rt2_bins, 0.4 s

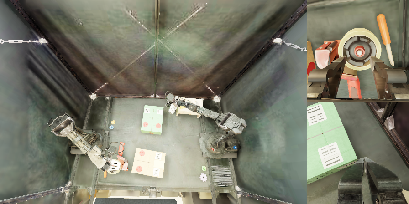R 302 -93 125, 32 63 -71, 89 -45 0, 0. L -174 290 103, -3 -1 -100, 15 99 -1, 44. Camera -175 8 1137, 44 0 -90, 2 -100 1

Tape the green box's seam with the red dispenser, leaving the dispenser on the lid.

0 127 128 127 128 128 129 255 128 128 128 128 128 128 55
